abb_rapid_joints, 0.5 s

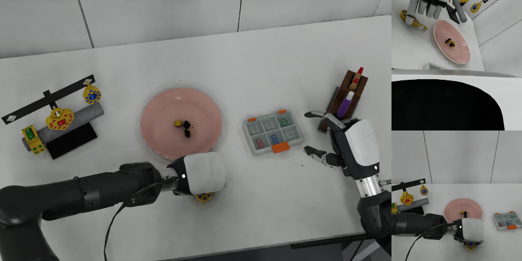R joints -2 -51 30 -8 -15 -3 -34, 438 -253 138, 40 86 -31, 68 -5 74, 69, tips -63 108 176, -56 199 166, -41 122 106, -58 127 97, -85 124 93. L joints -63 32 -94 0 43 -5 0, 388 -11 13, 20 0 -98, 2 -100 0, 40, tips -5 122 187, -6 182 181, 5 124 115, 23 129 113, 45 130 116. Camera -3 63 1093, 45 -7 -89, -14 -99 0
T_ROB_R: MoveAbsJ [-2.3,-50.5,30.3,-8.3,-15.2,-2.5,-33.7], vmax, fine, tool0;
T_ROB_R: g_MoveTo 68.8;
T_ROB_R: Set_thumb [-63.2,107.7,175.8];
T_ROB_R: Set_index [-56.2,198.9,165.6];
T_ROB_R: Set_middle [-40.6,121.6,105.6];
T_ROB_R: Set_ring [-58.4,127.0,97.1];
T_ROB_R: Set_little [-85.3,124.1,92.8];
T_ROB_L: MoveAbsJ [-62.7,31.8,-94.1,0.0,42.9,-5.1,-0.4], vmax, fine, tool0;
T_ROB_L: g_MoveTo 39.6;
T_ROB_L: Set_thumb [-5.0,121.5,186.8];
T_ROB_L: Set_index [-5.5,181.7,181.0];
T_ROB_L: Set_middle [4.7,123.6,114.6];
T_ROB_L: Set_ring [23.5,129.3,112.5];
T_ROB_L: Set_little [44.6,130.1,116.3];

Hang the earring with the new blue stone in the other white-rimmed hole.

T_ROB_R: g_MoveTo 72.3;
T_ROB_R: Set_thumb [-63.1,107.8,175.8];
T_ROB_R: Set_index [-56.2,198.1,165.8];
T_ROB_R: Set_little [-85.2,124.1,92.7];
T_ROB_L: MoveAbsJ [-64.8,39.7,-93.9,-11.1,46.9,0.9,-5.5], vmax, fine, tool0;
T_ROB_L: g_MoveTo 19.6;
T_ROB_L: Set_thumb [-5.0,121.4,186.9];
